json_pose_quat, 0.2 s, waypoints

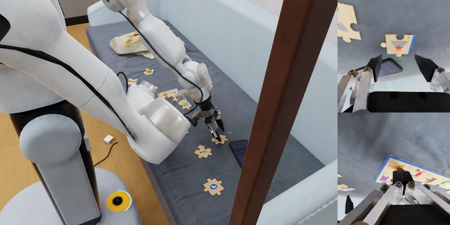R 397 84 11, 42 22 -88, -47 88 0, 0. L 589 -21 24, 35 -33 -87, 68 73 -1, 64. Camera 81 -682 823, 30 70 -64, 92 -40 -1
{"right": {"position": [0.397, 0.084, 0.011], "rotation": [0.237, -0.233, 0.941, 0.056], "gripper": 0.000}, "left": {"position": [0.589, -0.021, 0.024], "rotation": [0.232, 0.352, 0.902, -0.094], "gripper": 0.064}}

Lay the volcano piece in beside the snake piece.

{"right": {"rotation": [0.235, -0.234, 0.942, 0.056]}, "left": {"position": [0.591, -0.021, 0.013], "rotation": [0.232, 0.351, 0.902, -0.094]}}
